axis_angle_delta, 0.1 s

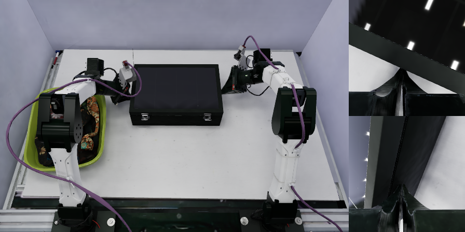R 493 -187 71, 32 70 -64, 23 -71 -67, 0. L 478 187 50, 32 -73 -60, -92 -39 -1, 0. Camera -162 12 949, 52 0 -85, -1 -100 0

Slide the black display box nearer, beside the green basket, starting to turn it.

right position: -0.6 1.7 -1.6; rotation: 0.01 0.87 0.50 3.0; gripper: 0.1
left position: -0.8 -1.7 1.3; rotation: -0.88 0.12 -0.47 5.2
